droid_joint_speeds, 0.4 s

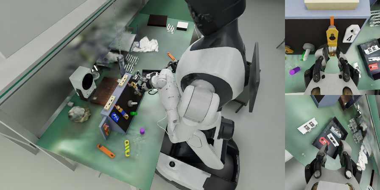R joints -37 14 -21 -131 -76 22 -3, 260 -289 128, 71 41 -57, 70 -46 55, 35. L joints 79 -93 -36 -108 116 53 -77, 373 -10 149, 72 4 -69, 8 -100 2, 23. Camera 48 628 995, 26 -56 -79, -91 -41 0

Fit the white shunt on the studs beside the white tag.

[0.00, 0.00, 0.00, 0.00, 0.00, 0.00, 0.00, 0.70, 0.03, -0.04, -0.05, 0.03, -0.02, -0.06, 0.07, 1.00]
